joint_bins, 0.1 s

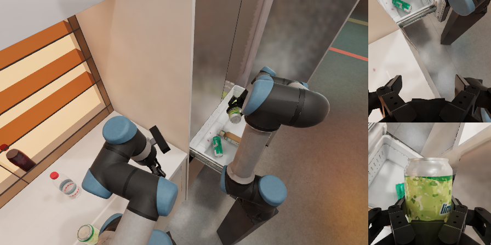R joints -224 -76 108 -93 -67 160, 456 -374 392, -5 59 -81, 51 71 48, 62. L joints -227 -135 121 -88 -100 37, 223 146 613, 2 -27 -96, -100 -9 0, 85. Camera -126 198 1313, 55 -25 -79, -41 -91 0

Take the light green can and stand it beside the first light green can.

128 124 130 133 129 133 66 125 130 126 125 128 124 254
